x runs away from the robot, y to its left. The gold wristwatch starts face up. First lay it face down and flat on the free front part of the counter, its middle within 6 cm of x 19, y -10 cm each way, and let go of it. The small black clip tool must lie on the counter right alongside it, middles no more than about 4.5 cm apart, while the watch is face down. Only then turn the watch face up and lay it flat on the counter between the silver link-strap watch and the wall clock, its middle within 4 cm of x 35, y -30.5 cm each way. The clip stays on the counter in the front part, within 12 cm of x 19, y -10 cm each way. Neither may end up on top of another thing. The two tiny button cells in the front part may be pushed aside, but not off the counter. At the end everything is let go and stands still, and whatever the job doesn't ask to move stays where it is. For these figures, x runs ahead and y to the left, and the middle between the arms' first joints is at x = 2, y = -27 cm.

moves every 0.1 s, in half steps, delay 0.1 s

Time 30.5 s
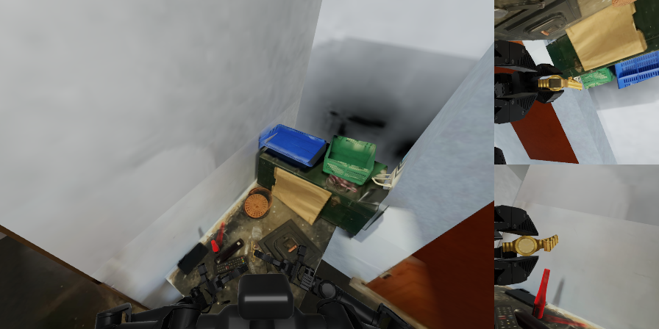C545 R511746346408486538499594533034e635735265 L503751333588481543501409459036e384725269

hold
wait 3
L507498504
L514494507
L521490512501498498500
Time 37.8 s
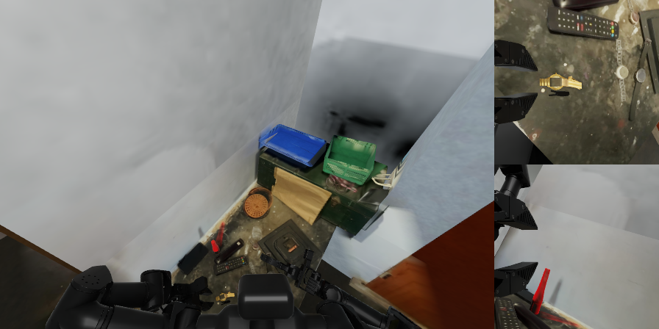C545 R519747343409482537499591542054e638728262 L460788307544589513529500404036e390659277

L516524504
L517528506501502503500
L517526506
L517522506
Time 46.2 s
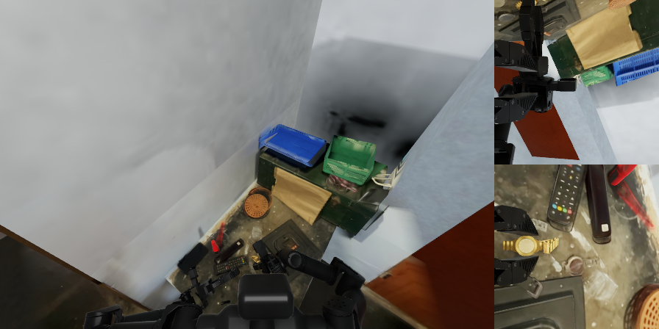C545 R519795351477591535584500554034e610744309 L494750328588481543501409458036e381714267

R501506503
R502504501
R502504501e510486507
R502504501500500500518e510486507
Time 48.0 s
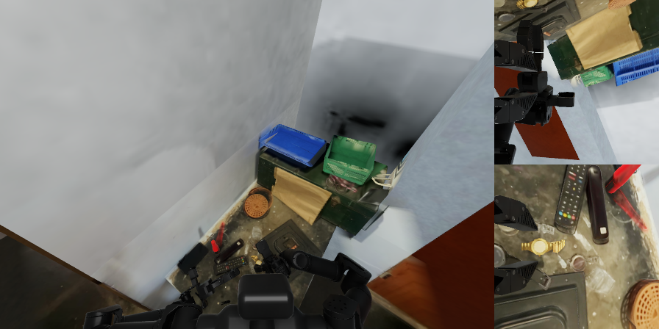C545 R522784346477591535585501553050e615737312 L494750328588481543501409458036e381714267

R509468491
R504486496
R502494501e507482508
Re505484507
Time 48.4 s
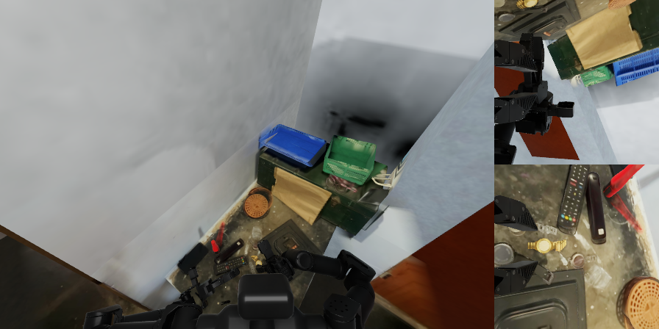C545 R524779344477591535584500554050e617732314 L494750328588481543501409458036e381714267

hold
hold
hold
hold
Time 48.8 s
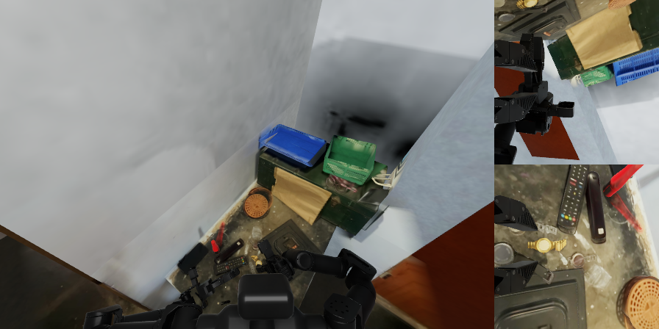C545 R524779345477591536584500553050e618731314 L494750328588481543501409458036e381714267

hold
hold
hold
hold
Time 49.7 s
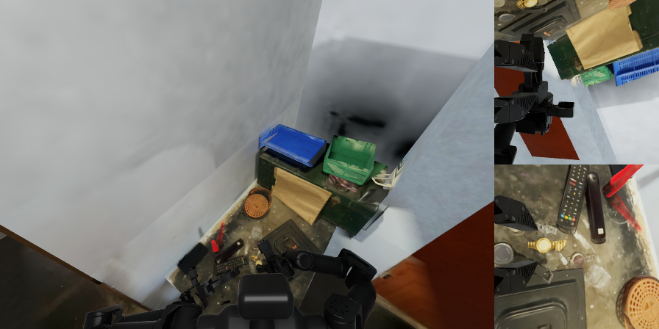C545 R524779345477591536584500554050e618730314 L494750328588481543501409458036e381714267

done
